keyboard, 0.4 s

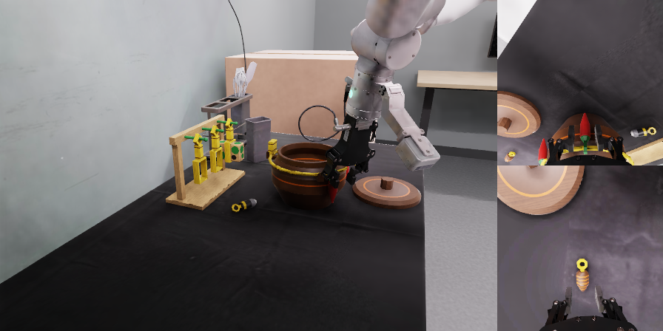R 299 307 933, -5 98 -17, -96 0 28, 33. L 173 267 609, -9 97 24, -92 1 -38, 30. Camera 364, -1 37 93, 100 2 0

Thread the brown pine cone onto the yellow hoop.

L> a4 r19 s14 q14 l3
